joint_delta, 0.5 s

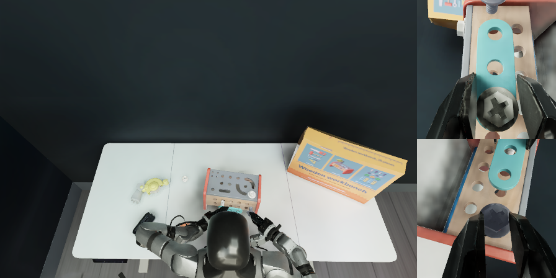R joints 23 -43 0 -33 -56 -27 7, 212 -104 130, 70 64 -30, 19 23 95, 21. L joints -56 68 -101 -35 26 25 33, 231 3 125, 57 -81 -12, -18 2 -98, 34. Camera -118 45 1172, 57 4 -82, 4 -100 -2

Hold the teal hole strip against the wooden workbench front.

R500500500500500500500479 L492497507511488489499466
